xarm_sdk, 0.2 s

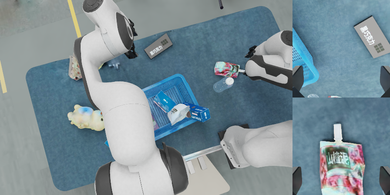R 360 -388 118, 0 1 -100, -88 47 0, 85. L 548 148 327, -8 -30 -95, 97 -26 0, 85. Camera 204 208 1158, 14 -4 -99, -29 -96 0
right.set_servo_cartesian([359.7, -388.3, 118.1, 179.8, 0.7, -118.0])
right.set_gripper_position(847)
left.set_servo_cartesian([547.5, 148.5, 327.1, 179.8, 17.9, 75.1])
left.set_gripper_position(849)

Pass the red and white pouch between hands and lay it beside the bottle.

finish()
